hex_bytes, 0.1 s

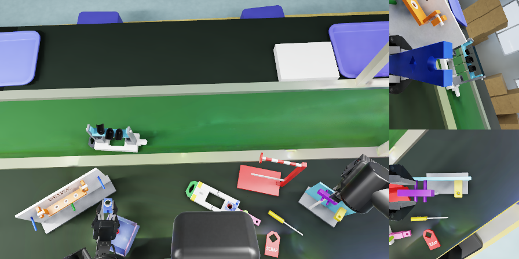R 458 1031 191, -8 99 -10, -61 -13 -78, 27. L -341 1143 172, -13 37 92, 95 32 0, 29. Camera 1252, -2 92 38, 100 2 0

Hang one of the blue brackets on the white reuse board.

800800800800800800BD57DB80E84A85A77D762FFF
